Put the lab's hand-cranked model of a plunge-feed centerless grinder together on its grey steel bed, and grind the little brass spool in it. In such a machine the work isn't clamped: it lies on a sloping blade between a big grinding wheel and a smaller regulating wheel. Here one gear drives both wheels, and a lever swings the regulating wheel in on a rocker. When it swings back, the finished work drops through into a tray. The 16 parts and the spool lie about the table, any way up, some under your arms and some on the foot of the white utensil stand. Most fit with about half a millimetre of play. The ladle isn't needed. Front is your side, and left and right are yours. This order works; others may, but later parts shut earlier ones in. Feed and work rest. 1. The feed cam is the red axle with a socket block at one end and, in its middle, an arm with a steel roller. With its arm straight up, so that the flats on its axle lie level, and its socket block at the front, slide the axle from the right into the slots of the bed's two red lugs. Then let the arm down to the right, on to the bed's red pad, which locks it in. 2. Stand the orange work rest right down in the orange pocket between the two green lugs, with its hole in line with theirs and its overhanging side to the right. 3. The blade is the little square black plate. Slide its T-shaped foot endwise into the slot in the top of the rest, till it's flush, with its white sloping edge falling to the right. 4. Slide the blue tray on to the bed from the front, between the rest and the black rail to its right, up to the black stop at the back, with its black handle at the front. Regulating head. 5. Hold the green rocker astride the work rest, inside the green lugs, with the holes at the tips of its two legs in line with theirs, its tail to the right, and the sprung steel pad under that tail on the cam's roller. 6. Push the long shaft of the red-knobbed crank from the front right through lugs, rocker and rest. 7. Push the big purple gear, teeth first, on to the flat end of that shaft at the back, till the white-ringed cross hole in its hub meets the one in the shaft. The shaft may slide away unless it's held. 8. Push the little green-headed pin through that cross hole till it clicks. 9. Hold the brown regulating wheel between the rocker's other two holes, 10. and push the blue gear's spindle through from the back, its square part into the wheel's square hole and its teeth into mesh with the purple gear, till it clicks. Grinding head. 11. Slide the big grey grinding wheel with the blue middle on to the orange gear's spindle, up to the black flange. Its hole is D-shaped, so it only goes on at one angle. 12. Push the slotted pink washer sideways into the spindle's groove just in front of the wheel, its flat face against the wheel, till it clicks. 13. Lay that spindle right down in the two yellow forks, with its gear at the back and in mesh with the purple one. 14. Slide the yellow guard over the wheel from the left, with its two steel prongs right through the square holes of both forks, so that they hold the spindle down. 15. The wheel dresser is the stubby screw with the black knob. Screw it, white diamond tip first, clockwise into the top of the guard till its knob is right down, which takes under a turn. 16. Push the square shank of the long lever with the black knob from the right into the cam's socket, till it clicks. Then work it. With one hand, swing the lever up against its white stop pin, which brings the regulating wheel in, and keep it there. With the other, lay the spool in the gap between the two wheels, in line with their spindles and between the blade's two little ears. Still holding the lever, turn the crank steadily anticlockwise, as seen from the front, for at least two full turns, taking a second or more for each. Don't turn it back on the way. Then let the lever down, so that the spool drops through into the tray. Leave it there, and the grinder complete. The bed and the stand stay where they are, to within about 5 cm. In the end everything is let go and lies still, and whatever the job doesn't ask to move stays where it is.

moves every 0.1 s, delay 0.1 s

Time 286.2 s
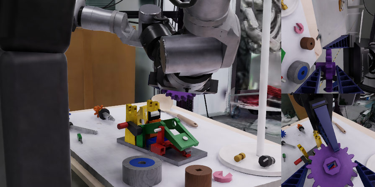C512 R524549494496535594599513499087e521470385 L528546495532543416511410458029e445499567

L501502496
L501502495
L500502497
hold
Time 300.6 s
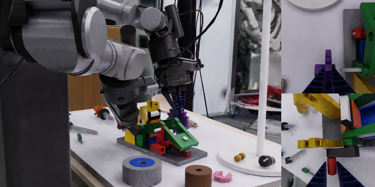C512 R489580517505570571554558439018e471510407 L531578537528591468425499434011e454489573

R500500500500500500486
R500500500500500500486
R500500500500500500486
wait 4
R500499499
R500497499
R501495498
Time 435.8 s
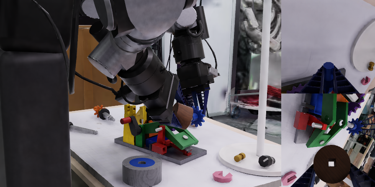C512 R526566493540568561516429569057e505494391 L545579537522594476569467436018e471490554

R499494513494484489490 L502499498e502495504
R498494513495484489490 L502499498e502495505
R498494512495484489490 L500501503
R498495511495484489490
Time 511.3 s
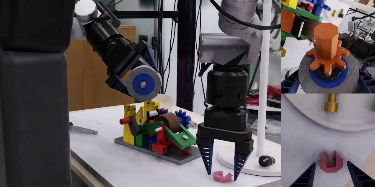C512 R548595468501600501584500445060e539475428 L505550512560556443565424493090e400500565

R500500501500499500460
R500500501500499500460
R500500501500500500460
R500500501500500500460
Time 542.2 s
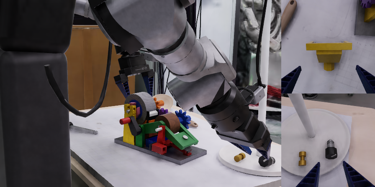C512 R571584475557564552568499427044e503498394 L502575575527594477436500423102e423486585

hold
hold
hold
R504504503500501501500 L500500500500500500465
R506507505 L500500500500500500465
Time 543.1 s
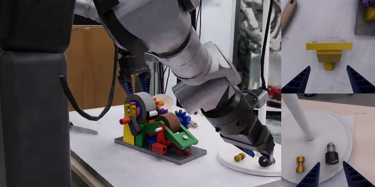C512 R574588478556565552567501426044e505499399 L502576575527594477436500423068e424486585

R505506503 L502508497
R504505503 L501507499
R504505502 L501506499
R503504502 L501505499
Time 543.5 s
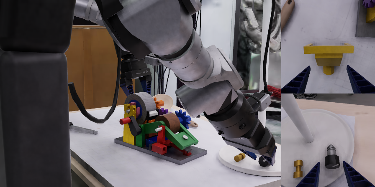C512 R575590479556565552567501426044e506500401 L503579574527594477436500423068e425488584

R502503500 L501504498
R502502500 L501504499
R502502500 L501505499
R501502501 L501505499
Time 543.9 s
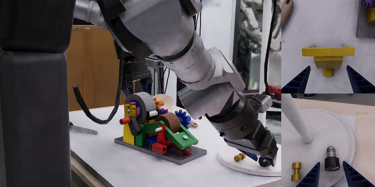C512 R576590480556565551567501426044e506501402 L503580574527593477436500423068e426488583

R501502500 L501505499
R501502500 L502504499
R502502500 L501504499
L501504500
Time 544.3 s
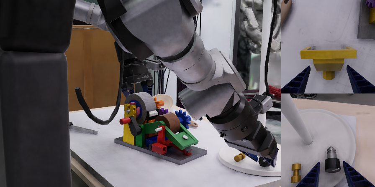C512 R576591480556565552567501426044e507501403 L504582573527593477436500423068e427489582

L501504500e503497502
L501504499e503497502
L500504501
L499503501
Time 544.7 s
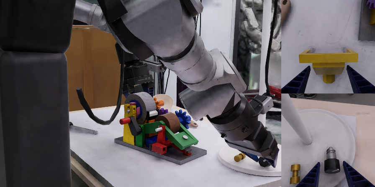C512 R577591480556565551567501426044e507501404 L504584573527593477435500424068e428489582

hold
hold
hold
hold
R500500500500500501460 L500500500500500500460
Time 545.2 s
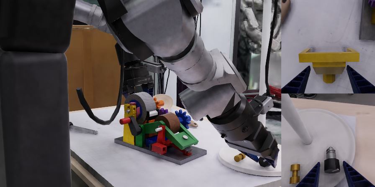C512 R577591480556565551567501426044e507501404 L504584573527594477436500423068e428489582

R500500500500500501460 L500500500500500500460
R501499499500500500470 L500500500500500500460
R501500499500500499475 L500500500500500500460
R501500499500500499475 L500500500500500500460
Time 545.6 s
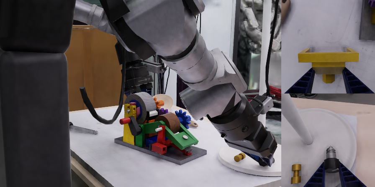C512 R577591481556565552567501426025e507501404 L504584573527594477436500423050e428489582

R500500498500500500475 L500500500500500500460
hold
hold
hold
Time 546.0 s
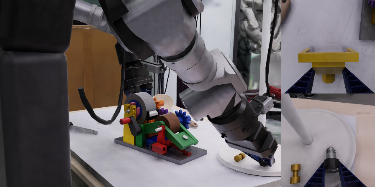C512 R577591480556565552567501426025e507501403 L504584573527594477436500423050e428489582

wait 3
R500495500500501501490 L500495500
R500489500 L500490500499499500490
R500485501501501501490 L500487501499498500490
R500484501501501502490 L500486502
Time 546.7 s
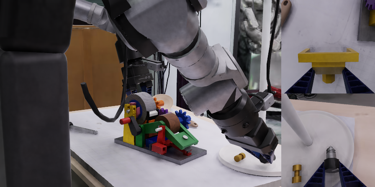C512 R577587480556565551566502425025e508499401 L505581573527593476437499423050e427488583

R499485500 L499487501499498500490
R501489501 L499491501
R496491500502501504490 L499494501498496500490
R493491497503503507490 L498494501496493501490
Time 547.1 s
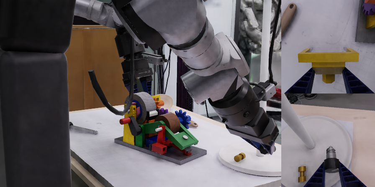C512 R576583480554566551566505425025e510496398 L505578572528593476439498421050e426487584

R493488497503503507490 L498494502496492501490
R491488497503503508490 L499494501496492500490
R495492498502502505490 L499496501497494500490
R494494499502502505490 L498497501497494500490
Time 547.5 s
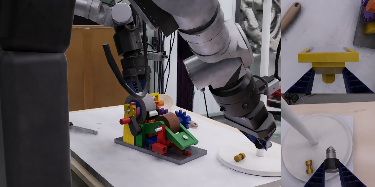C512 R573579478549570552561515422025e513490394 L504575572530592473448493415050e424486585

R489494497503503507490 L497496500496493501490
R489493495502504507490 L497495500496492501490
R487495495502504508490 L497495500496492500490
R491495497502503506490 L497497500496494500490
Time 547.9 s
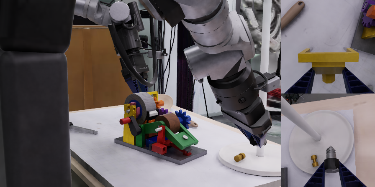C512 R568577476544574552554524420025e515487391 L503574571533590471457487411050e422486585

R491495499502503505490 L497497501496494501490
R488494502502503507490 L497496501496493501490
R488493502502504507490 L495497500496493501490
R489492503502504507490 L495497499496493501490
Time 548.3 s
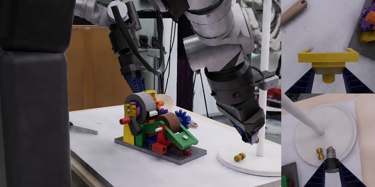C512 R563575476539576552548531418025e515484389 L502573571534589469466481408050e420486585

R491494502502503506490 L496497500496494500490
R493493502501503505490 L497497500496494500490
R490492504501504507490 L496497500496493501490
R489491507502504507490 L496497500496493501490
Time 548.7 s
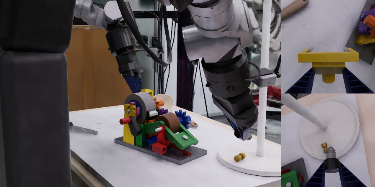C512 R559573477535579551541536416025e516482388 L501572570536587467473476407050e417486585

R491491506502504507490 L496497500495493501490
R492493504502503506490 L496498500496494501490
R494493505501503505490 L496498501496494501490
R491492506501504506490 L496497499496493501490
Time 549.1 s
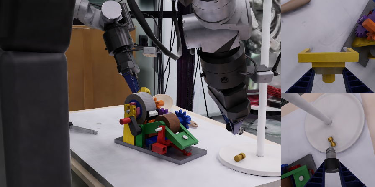C512 R555570478529581551533542415025e517480388 L499571569538585465482469407050e415486584

R490491507501504507490 L496497500496492501490
R490491506501504507490 L495498499495493501490
R494493505501503505490 L496498500496495501490
R494493506501503505490 L496498501496494501490
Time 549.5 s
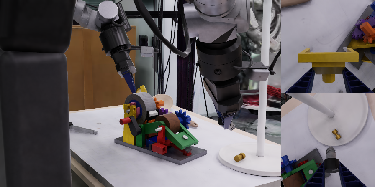C512 R550567481524583551523546414025e518480388 L498571568541583462492462408050e412486584

R492492506501505507490e499503502 L496498500495493502490
R491491508501505507490e499504502 L495498499495493502490
R489492508501505507490 L496497500495493502490
R492493506501503506490 L496498500496494501490
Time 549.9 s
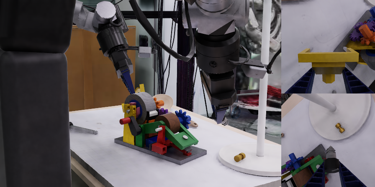C512 R546564483518585549512548413025e519480389 L496570567542581460502455411050e410486583

R493493507501503506490 L497498500496495501490
R492493507500504506490 L496498499495494502490
R490491508500505507490 L495498499495493502490
R490491509500505507490 L494498499495493502490
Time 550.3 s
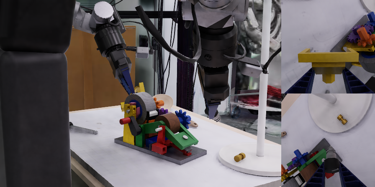C512 R542562484513586549503549413025e520480390 L495569566544580459509450414050e408486583

R493493507501503505490 L496498499496495501490
R492493508501503505490 L498497499496495501490
R491492508500504506490 L497497499495493502490
R490491510500505507490 L496497498494493502490
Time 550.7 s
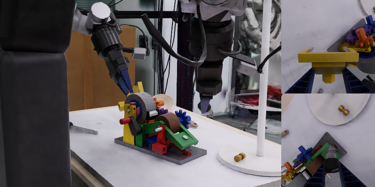C512 R538559487508588548492548413025e521481391 L494568565546578457519444419050e406486582

R491491509500505507490 L496498498494494502490
R493493507500503506490 L497499500496495501490
R493493507500503505490 L497498499496495502490
R492493508499505506490 L496497497494494502490
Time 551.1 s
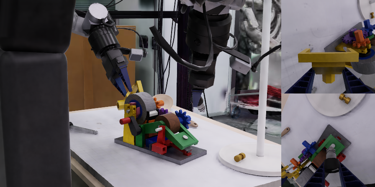C512 R534557489502588547483546413025e522482394 L492568564548576455526439425050e404486581

R490492510499505507490 L496497497494494502490
R490492510500505507490 L495498497494493502490
R493494507500504505490 L497498498495495502490
R493494507499503505490 L498498498495495502490
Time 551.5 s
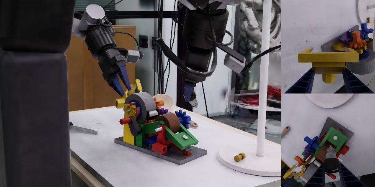C512 R530554492497589545473543414025e523483396 L491567563550573453533434432050e402486581

R491492509499504507490 L498498498495494502490
R491492511499505507490 L496498497494494502490
R492493510499505507490e500508510 L497497496494494502490
R493494508499504505490e499507508 L497498498495495502490
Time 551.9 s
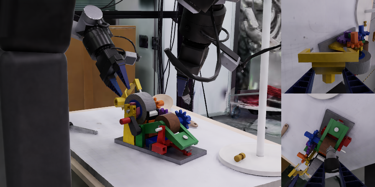C512 R526552495491589544464538415025e524484399 L490566562551571452540430440050e401486580

R494495507499504505490 L497498498495496502490
R492494509498504506490 L497498497494495502490
R491493511498505507490 L497498497494494503490
R491493511498505507490 L496498497494494503490
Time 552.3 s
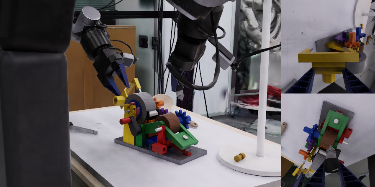C512 R522549499486590542454532417025e525487403 L489566560553568450547427450050e399486579

R494496508499504505490 L498497498495495502490
R495496509499504505490 L497498498495495502490
R493496511498505506490 L497497497494495502490
R493496513497505507490 L497497496493494503490
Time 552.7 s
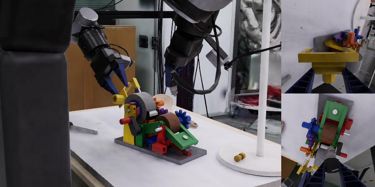C512 R519548502481589541447526419025e525488407 L488565559554566449552425458050e398487578

R492497512497505507490 L497498497493494503490
R495497510498503505490 L497498498495496502490
R496499511498503505490 L497498498495496502490
R497501513497505506490 L497497497494495502490
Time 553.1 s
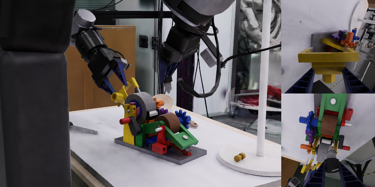C512 R516546506476589539441518422025e527490413 L487564558556564447557424469050e396487577

R497501515497505507490 L496498496493495503490
R497501515497505507490 L496498497493495503490
R498500511498504505490 L498498498495496502490
R498501511497504505490 L497498497494495503490
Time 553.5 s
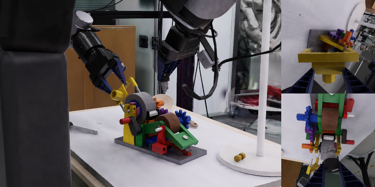C512 R515547511470588537434509425025e527491420 L486563557557561445561424480050e395487576

R499502513496504506490 L496497495491493505490
R499502515497504506490 L495497495490493505490
R500501508498503503490 L494496494488492505490
R500501503 L494495493485490507490
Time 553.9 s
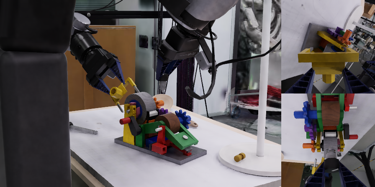C512 R514547516466587535430501429025e528492425 L485562554559557443567426496050e394488575

L493495492485490508490
L493495492485490507490
L493495491484491507490e493505491
L494496492484491508490
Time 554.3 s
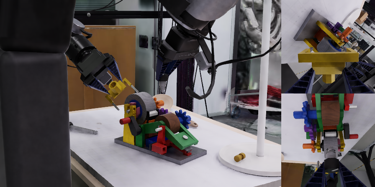C512 R514548516466587535429501429025e528492426 L482560551562550440573435522050e391488573

L495495493485491508490
L494495492485492508490
L494495490484492508490
L495496490484493508490
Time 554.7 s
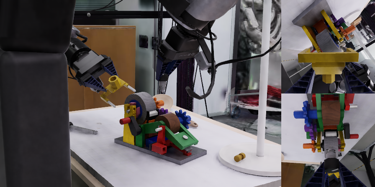C512 R514548516466587535429501429025e528492426 L481557548565543437575451544050e390490570

L500497492483493508490
L505498494483493508490
L508500497485494508490
L508501500487495507490
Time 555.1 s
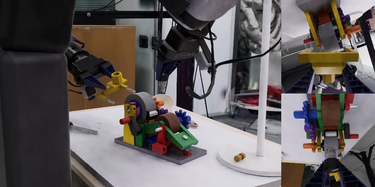C512 R514548516466587535429501429025e528492426 L482557544567534434574475563050e391492568

L507501501490497505490
L506502499490497505490
L506502499490497505490
L506503498490497505490
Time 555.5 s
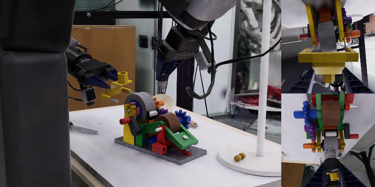C512 R514548516466587535429501429025e528492426 L484557544568530433572489569050e395495568

L505501500493498503490
L503502499497500501490
L502502498
L502502497499500501490
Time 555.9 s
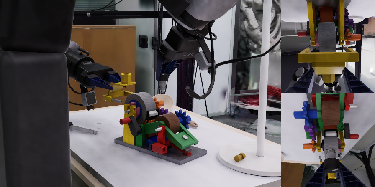C512 R514548516466587535429501429025e528492426 L486558544569527432571497571050e398497568

L502503497
L503503498
L503503498499500500490
L503503498
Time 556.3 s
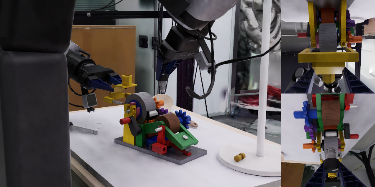C512 R514548516466587535429501429025e528492426 L487560543569527432570499571050e399498567

L502503497
L502503498499500500490
L502503498
L503502498499500501490
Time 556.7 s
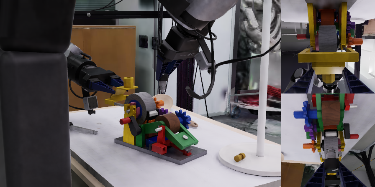C512 R514548516466587535429501429025e528492426 L487561542569526432570499571050e400499567

L502501498
hold
hold
hold
